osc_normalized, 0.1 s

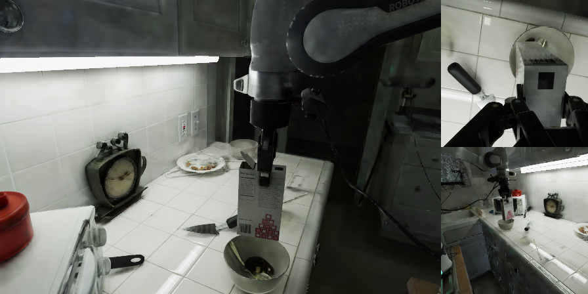R 522 33 241, -1 -2 -100, -22 98 -2, 37. Camera 382 536 492, 42 -84 -34, -89 -45 2

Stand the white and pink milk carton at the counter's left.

[-0.006, 0.054, -0.001, 0.000, -0.001, -0.009, 0.99]
